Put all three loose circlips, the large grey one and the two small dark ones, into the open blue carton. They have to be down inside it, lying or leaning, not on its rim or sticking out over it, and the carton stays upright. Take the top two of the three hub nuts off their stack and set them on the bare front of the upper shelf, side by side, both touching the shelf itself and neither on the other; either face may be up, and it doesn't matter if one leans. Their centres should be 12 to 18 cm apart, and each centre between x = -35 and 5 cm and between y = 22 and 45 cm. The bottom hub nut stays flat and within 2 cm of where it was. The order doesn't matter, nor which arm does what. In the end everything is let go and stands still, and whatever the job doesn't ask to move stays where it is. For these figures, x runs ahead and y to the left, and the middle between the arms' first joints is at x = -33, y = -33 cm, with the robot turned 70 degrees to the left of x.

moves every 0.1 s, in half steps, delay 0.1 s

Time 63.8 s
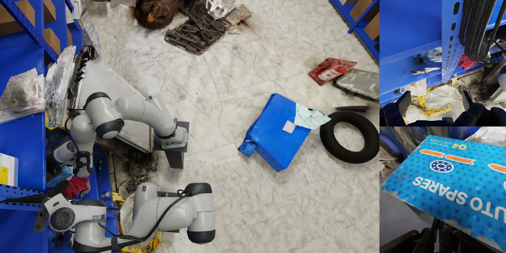C567 R283824310423561478554542427006e405719349 L362770246456590504506498600087e512721252

hold
hold
hold
hold
R502498500500500500516
R502498500500500500516
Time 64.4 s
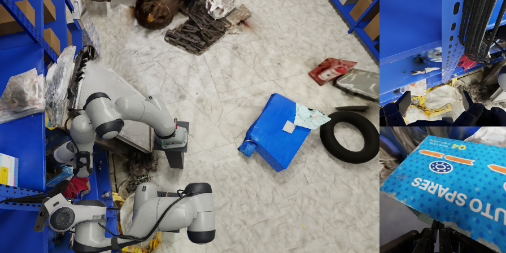C567 R283824310424561478554542427006e405719349 L362770246456590504506498600087e512721252

R510492503500500500516
R520484505
R529476508
R539468510
R548460515
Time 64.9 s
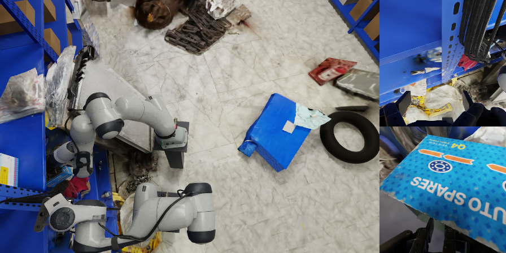C567 R283823310424561478554542427022e406718349 L362770246456590504506498600087e512721252

R556456518
R573446527498502498500
R584438532498504498500
R602432547495510495500
R615430561491516493500
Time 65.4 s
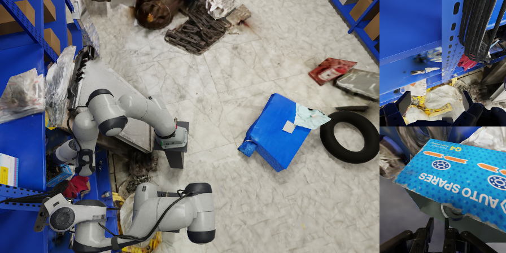C567 R290817311424560478554541426022e413712352 L362770246456590504506498600087e512721252

R622440578493518491500
R624450591497516490500
R611472599517502492500
R596490603537488495500
R571510597559470498500
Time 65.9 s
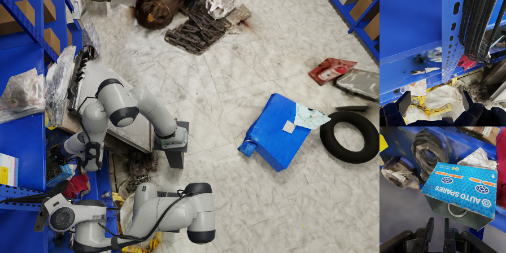C567 R305810324424563484551542425022e424703358 L362770246456590504506498600087e512721252

R552524590575456501500
R533534579583446502500
R522540574585442502500
R511546566587440500500
R501554561587436498500
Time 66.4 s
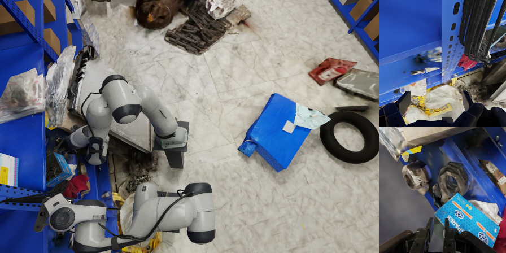C567 R309815339427568493567569472022e427701359 L362770246456590504506498600087e512721252

R492562555587432498500
R484568554587432498500
R476570553585430496500
R467570550585430496500
R458566540583428496500
